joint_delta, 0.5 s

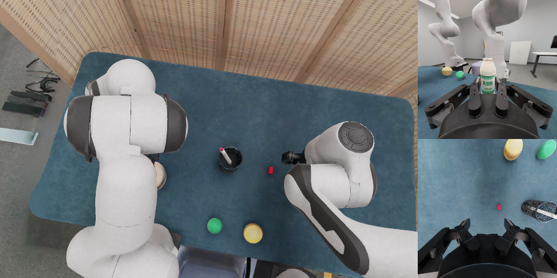R joints 30 -14 -15 -154 -5 141 148, 385 -141 175, 0 0 -100, -11 99 0, 85. L joints 0 42 26 -118 -14 71 148, 226 339 111, -85 -52 -10, -52 85 -2, 35. Camera 159 97 1021, 25 8 -96, 30 -96 0

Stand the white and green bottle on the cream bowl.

R500500500500500500500501 L510521492522505491493530
